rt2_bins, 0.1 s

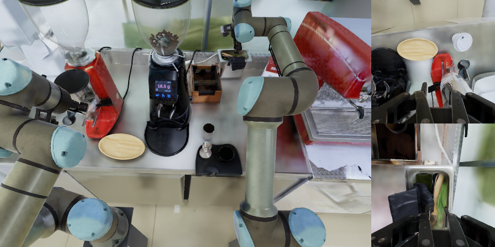R 879 -205 191, 25 -14 -96, 97 8 25, 27. L 317 418 343, 42 2 -91, 11 99 7, 38. Camera -114 49 934, 55 0 -83, 4 -100 2

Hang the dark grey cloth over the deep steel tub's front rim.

0 124 127 140 129 126 128 176 128 128 128 128 128 128 144
